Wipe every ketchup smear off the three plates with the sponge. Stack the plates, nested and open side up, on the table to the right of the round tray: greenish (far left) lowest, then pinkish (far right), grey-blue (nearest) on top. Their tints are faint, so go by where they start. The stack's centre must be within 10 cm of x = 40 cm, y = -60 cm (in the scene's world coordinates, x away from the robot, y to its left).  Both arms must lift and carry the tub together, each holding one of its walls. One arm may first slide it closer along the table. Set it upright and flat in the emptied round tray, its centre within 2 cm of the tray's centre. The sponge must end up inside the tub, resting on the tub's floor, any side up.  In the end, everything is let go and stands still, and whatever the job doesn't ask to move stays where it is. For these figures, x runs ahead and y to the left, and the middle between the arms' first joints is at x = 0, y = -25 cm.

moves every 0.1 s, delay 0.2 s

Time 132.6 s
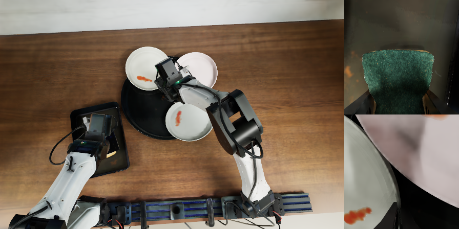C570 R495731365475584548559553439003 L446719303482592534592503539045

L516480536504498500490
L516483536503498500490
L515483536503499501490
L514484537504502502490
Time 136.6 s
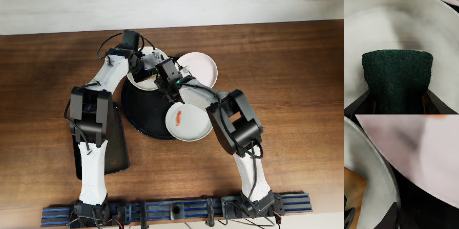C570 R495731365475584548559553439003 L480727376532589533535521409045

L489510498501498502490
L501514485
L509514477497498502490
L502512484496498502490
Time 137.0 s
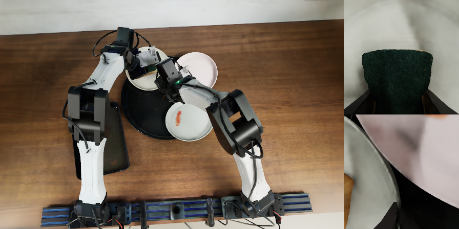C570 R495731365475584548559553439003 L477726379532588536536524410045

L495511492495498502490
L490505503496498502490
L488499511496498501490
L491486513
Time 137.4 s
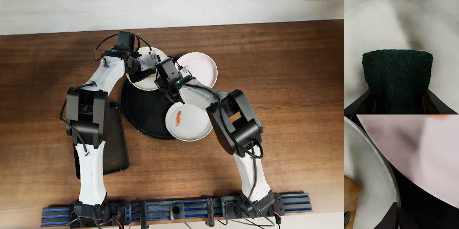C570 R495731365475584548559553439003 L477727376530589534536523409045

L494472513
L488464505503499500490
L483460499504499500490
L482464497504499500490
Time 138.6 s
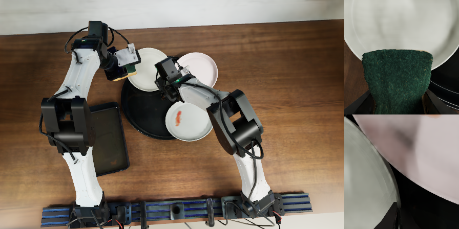C570 R496730364478587544560548436003 L456708367526592530539518410045

R491450514508500505498 L498478495504503497490
R492459512507500504498 L504485497503503497490
R494466509506500503498 L505487498502502497490
R494467509506500504498 L504487498502501497490
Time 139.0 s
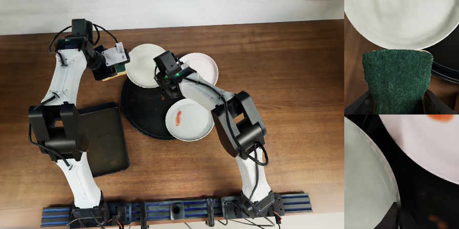C570 R496723364477587544560548436003 L452703365527591531537520409045

R494465510506500504498 L504486499503501497490
R494466510506500504498 L503487500503500498490
R493468511506500504498 L501489500
R493470510506500504498 L500494500
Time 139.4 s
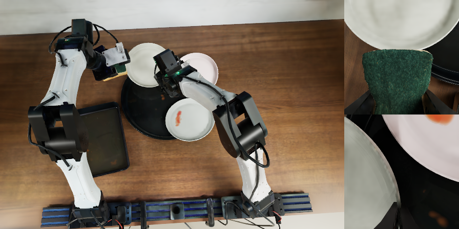C570 R496721364478587544560548436003 L453701364529590532537520409045

R494472510506500504498
R494473509506500504499
R494473509506500504498
R495475508505500503498
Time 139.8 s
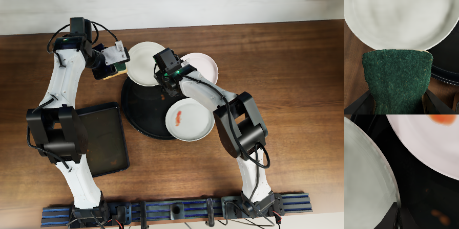C570 R496720365478587544560548436003 L453700364529590533537521410044

R496483506503500502498
R499494502
R501503499
R501505498
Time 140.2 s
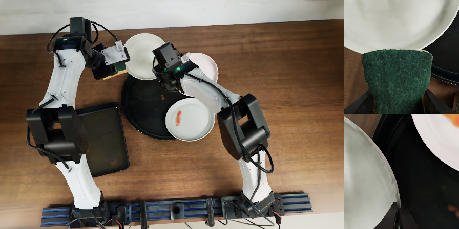C570 R494713367474583549558554439003 L453700364529590533537521410044

R501505498
R500505499
R500504499
R500504499
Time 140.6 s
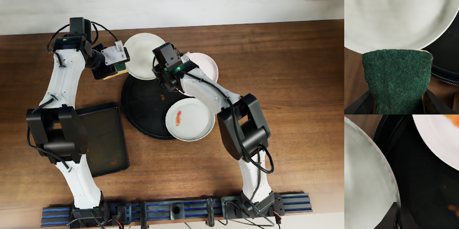C570 R494713367475584548559553439003 L453700364529590533537521410044

R501504500
R501504500
R500503499
R500503499
R500503499
R500503500
R500503500
R500503500
R500503500
R500503500
R510501498499497499499
R521500495498494498499
R530499492498491497499
R536495489497489496499
R534488488499487498499
R530485488500486499499
R529487487500486499499
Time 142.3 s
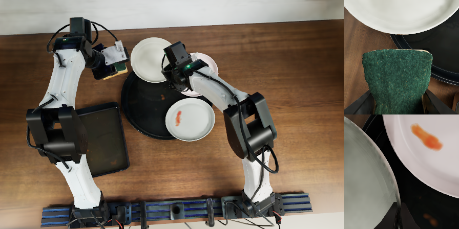C570 R506715366476587543564547440003 L453700364529590533537521410044

R530491486499487499499
R530494485499488499499
R530494485499488499499
R530494486500488499499
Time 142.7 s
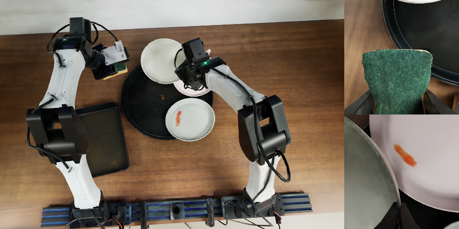C570 R517713364475588540570544445003 L453700364529590533537521410044

R530494486500489500499
R530494486500489500499
R529495485500489500499
R528494485500488500499
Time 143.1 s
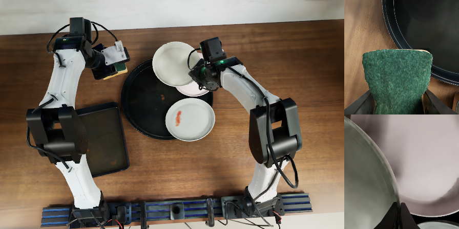C570 R529713362475590536575542448003 L453700364529590533537521410044

R528495485500488500499
R528494486500488500499
R528495485500489500499
R527495485500489500499
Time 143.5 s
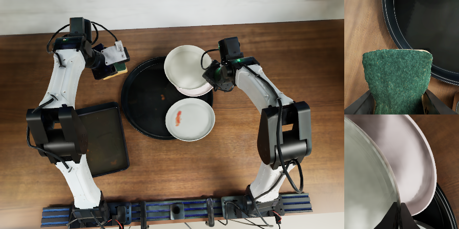C570 R541713360475591533579539452003 L453700364529590533537521410044

R527495485500488500498
R527495486501488500499
R527494487501488501499
R527494487501489501499
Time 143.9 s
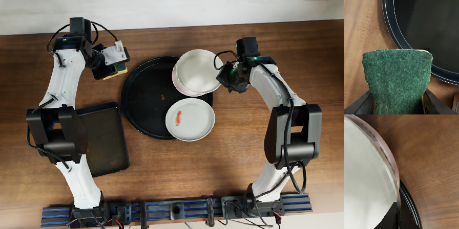C570 R552713358475593529583536456003 L453700364529590533537521410044

R526493488502489501499
R526491491503488501499
R526491491502488501499
R526490494503488501499
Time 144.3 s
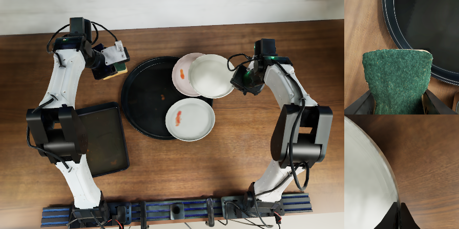C570 R564714354475594524586533460003 L453700364529590533537521410044

R527489498504488501498
R527492498504489501498
R527496497503489501498
R527500496501489501498
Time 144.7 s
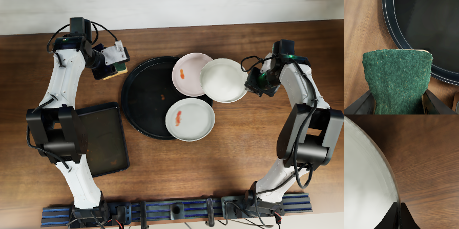C570 R575712351475594522589531466003 L453700364529590533537521410044

R527501496501489501498
R527504497501489501498
R526506497502490501498
R524511496502491502498
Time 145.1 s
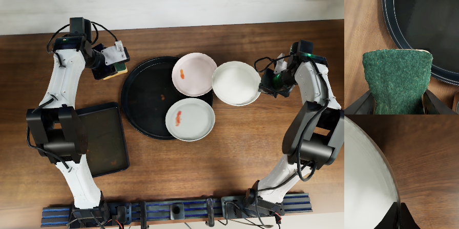C570 R586712349476595519591529471003 L453700364529590533537521410044

R522514495501492502498
R520518495501494503498
R518520495502495503498
R517522496502496503498
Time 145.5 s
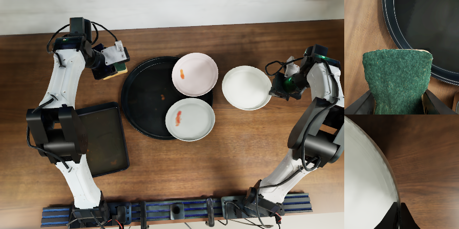C570 R596716347476596517593528475003 L453700364529590533537521410044

R514522495502496503498
R507521494500496504498
R502521494500497505498
R499521495500497505498
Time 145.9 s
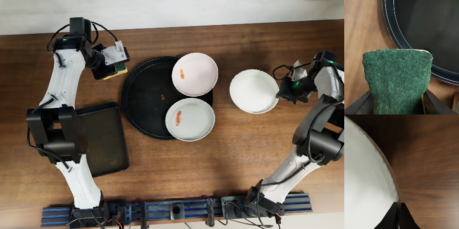C570 R603721347477596519594527477003 L453700364529590533537521410044

R498521496500497505498
R495519494499498505498
R493518495499498505498
R493517496499498505498
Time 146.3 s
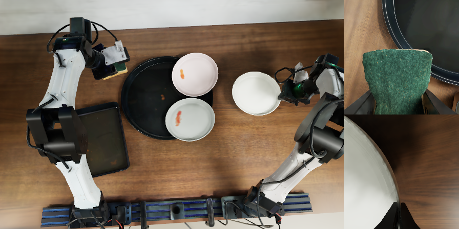C570 R606724347477596519594527478003 L453700364529590533537521410044

R493518496499498506498
R493519496499499506498
R493517497500499505498
R492513496500499505498
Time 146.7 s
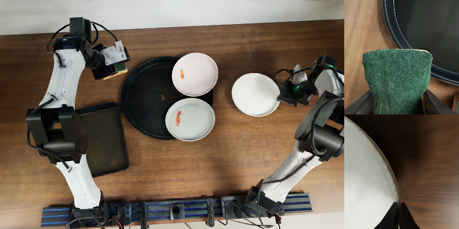C570 R606727347477596518594527479003 L453700364529590533537521410044

R491511494499499506498
R491511494499499506499
R491510495499499506498
R491510495499499506498
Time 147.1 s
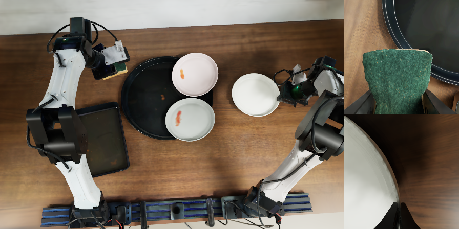C570 R606728348477596519594526479003 L453700364529590533537521410044

R493508495499499505498
R495505497
R498501499
hold
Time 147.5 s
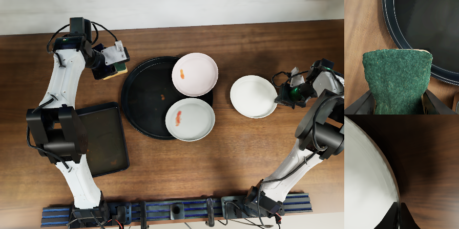C570 R604730346473595517593531479003 L453700364529590533537521410044

hold
hold
hold
R500500500500500499521 L507501499500500499490
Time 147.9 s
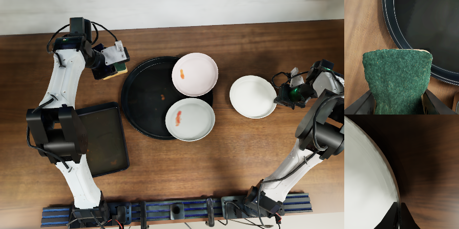C570 R604730346472594518593531479003 L453700364529590533537521410044

R500500500500500499521 L515502499500499497490
R500500500500500499513 L522501499500497496490
L527498499500497495490
R504489500 L532495498500497494490
R507477501 L532492498501497494490
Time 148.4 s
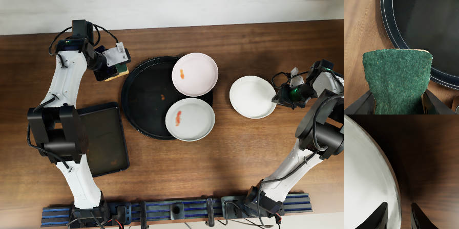C570 R604730346472594518593531479022 L456703364530590532540519410044

R498467505502501498516 L530491498501496494490
R490458514506501496516 L529489498501496494490
R487458514506502495508 L524488498501497494490
R478455515507503495500 L524488498501498494490
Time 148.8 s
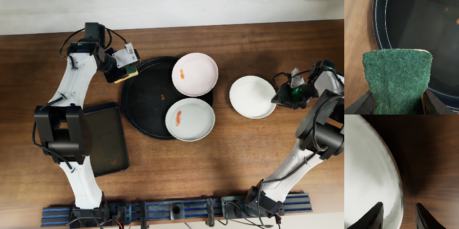C570 R603728345471594515592532478038 L463704364532589532544516412044

R471457513506503496500 L525489499502498494490
R472463509505504496500 L525488499502498494490
R471470505504505497500 L528488497502498494490
R470476503503506496500 L529488497502498493490
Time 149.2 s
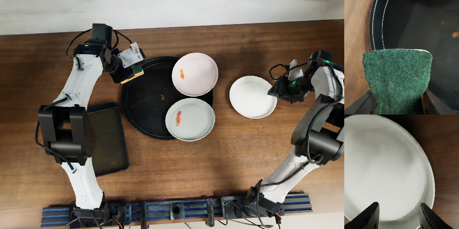C570 R595717349473594522593531480038 L468705364533588533548514413044

R468479506504506495500 L532488497501498493490
R467479507505507495500 L533489496501497492490
R468482506506508495500 L533490497501497492490
R468485505506509495500 L533490496500497492490
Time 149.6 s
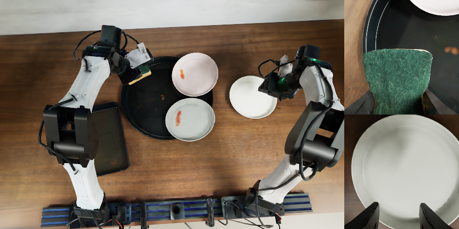C570 R585713350476594525593530478038 L475705364536587534551513415043

R468488505506510495500 L533489496500497492490
R468489505506510494500 L533490496501497492490
R469489505506511494500 L533491495500497492490
R470489505507511494500 L532490495500496492490
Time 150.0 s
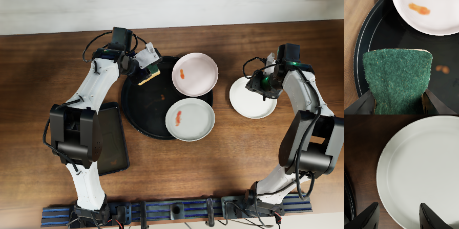C570 R573712352480593532593528476038 L484706364538585536555510417043

R471488505507511494500 L532489496500496492490
R471488505507511494500 L532490496500497492490
R472488506508511494500 L531490496500497492490
R473488506508512495500 L531492496500497493490
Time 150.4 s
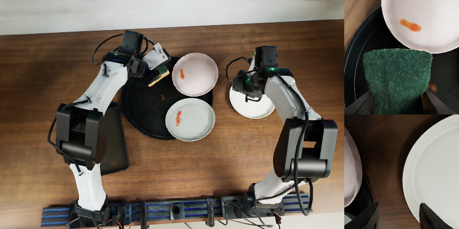C570 R561712353486591538593526473038 L492706363541583537558507419043

R484488504506510496500 L523493496499498494490
R487488505507510496500 L522494496499498495490
R488488506507509496500 L520495497500498495490
R485489505507508496500 L521496497500498495490
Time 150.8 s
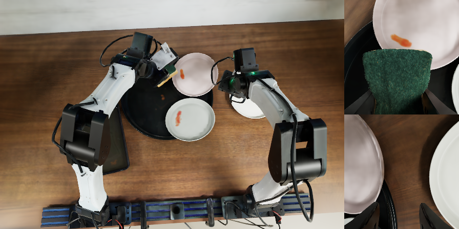C570 R553712355491590543592524468038 L498706363544581538561503421043

R489490504506507496500 L518497496499499497490
R495494505505506497500 L515497497500499497490
R498497506504505497500 L514497498
R499500506503504497500 L513498498
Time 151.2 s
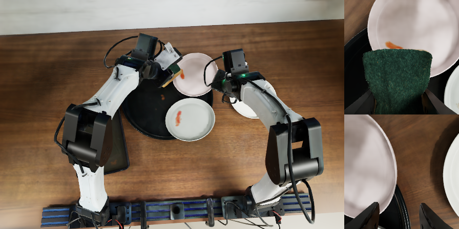C570 R548712356495588547591524466038 L502705363546580539563501422043

R498503505502504497500 L513499498500500498490
R497506505501503497500 L513499498
R496506506501503498500 L512500498500499498490
R497504505502503498500 L512500498
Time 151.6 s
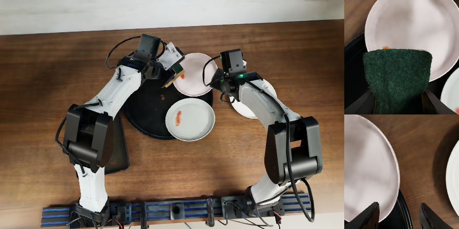C570 R547713358496588548590523464038 L504705363547579539564500423043

R498501504502503498500 L509501498
R498499502502502498500 L507501499
R499499501501502498500 L506501499
R499500501501502498500 L506501499
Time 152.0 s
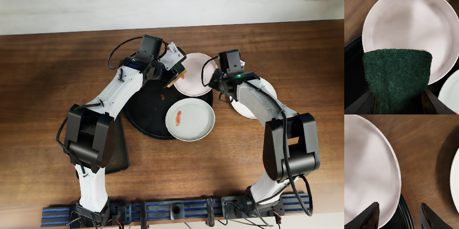C570 R547714359496587549590524464038 L506705362548579540564499424043

R499500501501502498500 L506501499
L505501499
L503501500
hold
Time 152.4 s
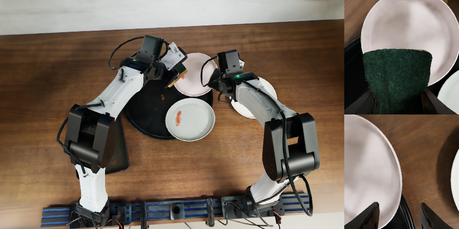C570 R547714359498587549590523463038 L507704362548578540564500423043

hold
hold
hold
R499508504 L505503504
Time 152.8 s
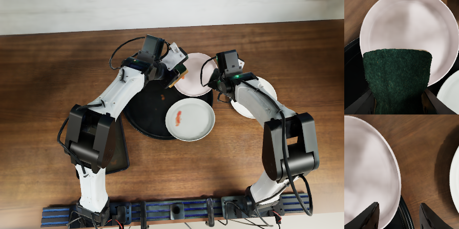C570 R547714359499587550590522462038 L507705362548578540564500423043

R500515509 L510505506500502500490
R500520509 L514507509
R501519508 L516503512502502500490
R502515509 L516499514503502500490
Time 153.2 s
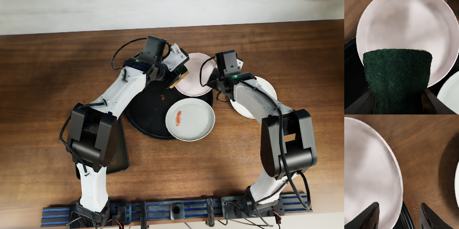C570 R546718361499587550590523463038 L509708362548579538563499423043

R502514510 L516498515503502499490
R502510509 L515499514502502499490
R503505508 L515501513502502500490
R503498507 L515501512502503500490
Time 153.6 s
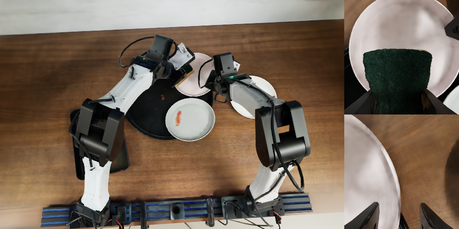C570 R546725363499587549590522462038 L514709366548579538562500421043

R503495507 L515501512502503500490
R503494507 L515502512502503500490
R503494506 L515502512502503500490
R503494506502499500476 L514504510
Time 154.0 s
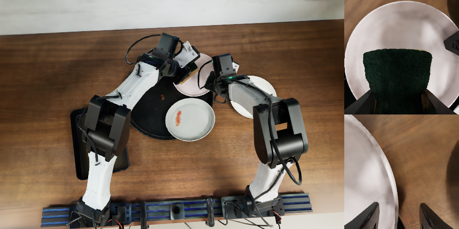C570 R546726363499587548590522462038 L519712369549578538560501420043

R503494506502499500476 L513506510
R501494506502499500489 L511507509
R500495505 L509508508501502500490
R500495505502500500491 L507509507
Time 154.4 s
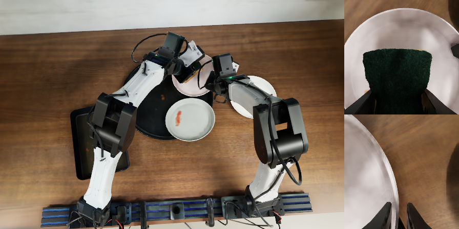C570 R546726363499587549590521463015 L523715371550578537559501419043

R500495505501500500491 L506509507
R501496503501500500493 L505509506
L505510504
R502501499 L504512503
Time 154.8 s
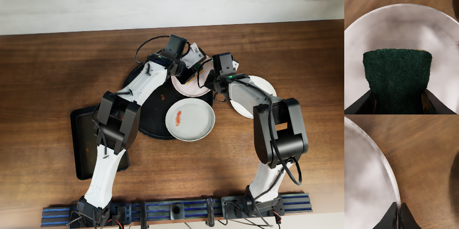C570 R545724365499586550590522464004 L524719373550579537558501419043

L503517500
L502522500
L502526500
L499526503
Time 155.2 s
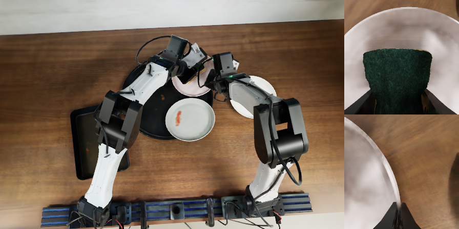C570 R546724365499586550591522464004 L526721374551577539558502419043

L496523506
L489515512
L482515515
R498500499 L482517501
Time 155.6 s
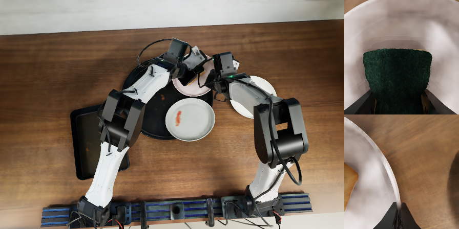C570 R546724365499586550590522463004 L526725375551577538558502418043

R498500499 L481519488
R498500499 L488521475497501502490
L492521467495501503490
L491520479494500504490
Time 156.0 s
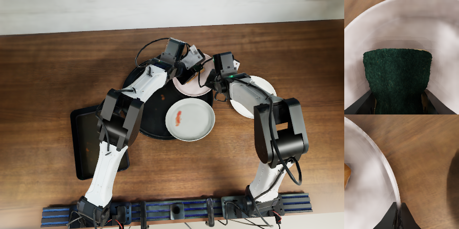C570 R546724365499586550590522463004 L524725375553574541558504418043

L488518493494500504490
L491515507495500504490
L493511519496500503490
L501509523498501502490
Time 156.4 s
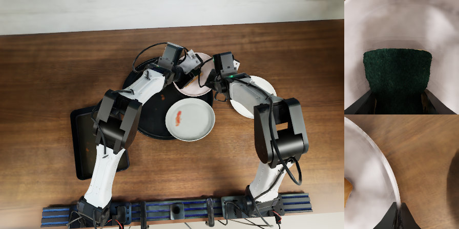C570 R546724365499586550590522463004 L523726373552576539557503418043

L506507525
L498511513
L489515502
L486518487
